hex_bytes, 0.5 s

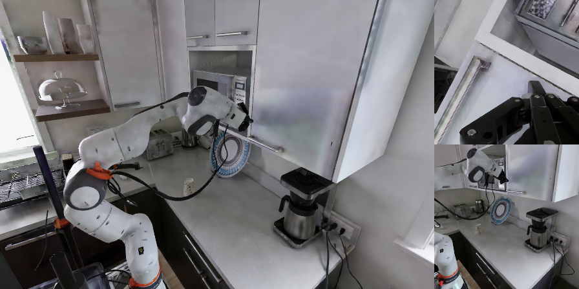R 145 282 893, 62 45 65, -2 -81 58, 0. Camera 897, 0 40 91, 100 0 0

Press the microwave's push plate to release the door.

A0F8B28D47C09639BFFFE
